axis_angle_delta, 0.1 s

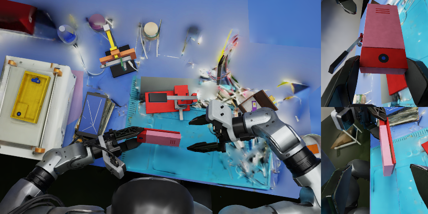R 188 -74 180, -17 87 -46, 85 -10 -52, 67. L 184 59 119, 33 -92 -21, -47 3 -88, 50. Camera 159 8 873, 14 0 -99, 4 -100 1

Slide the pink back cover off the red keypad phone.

right position: -0.8 -0.9 -1.5; rotation: -0.52 -0.86 0.01 4.7; gripper: 6.8
left position: -0.8 -0.6 -1.3; rotation: 0.03 1.00 -0.08 8.9; gripper: 3.4
